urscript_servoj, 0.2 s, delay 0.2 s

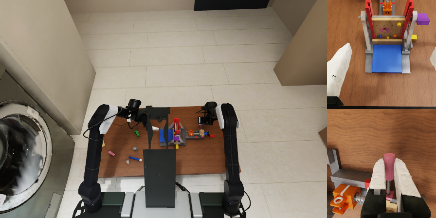R joints 2 122 -86 9 13 5, 471 -270 335, 28 25 -93, 1 -97 -26, 12. L joints -24 113 -82 5 -44 60, 398 30 495, 0 -89 -46, -100 0 0, 101. Camera -175 -26 1455, 57 1 -82, 0 -100 -2
servoj([0.0430, 2.1364, -1.5069, 0.1623, 0.2237, 0.0886]) # right
rq_move(225) # right
servoj([-0.4114, 1.9723, -1.4362, 0.0956, -0.7680, 1.0499]) # left
rq_move(1) # left

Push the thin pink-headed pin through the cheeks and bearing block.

servoj([0.0473, 2.0912, -1.3707, 0.0696, 0.2194, 0.0907]) # right
rq_move(237) # right
rq_move(0) # left
